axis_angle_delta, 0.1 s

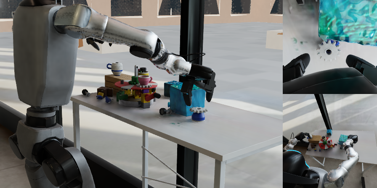R 384 -256 63, 0 -1 -100, 99 -10 0, 71, tips -30 34 126, -31 116 119, -53 38 50. L 326 167 207, -6 -60 -80, 85 -45 27, 39, tips 23 58 122, 25 103 125, 50 39 48. Camera -589 -1060 372, 65 72 -22, 74 -67 1

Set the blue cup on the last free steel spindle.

right position: 0.0 -0.1 -0.1; rotation: -1.00 -0.06 -0.02 0.1; gripper: 7.7; thumb: 0.0 0.0 0.0; index: 0.0 -0.1 0.0; middle: 0.0 0.0 0.0
left position: 0.0 0.0 0.0; gripper: 4.6; thumb: 0.0 0.1 0.0; index: 0.0 -0.1 0.0
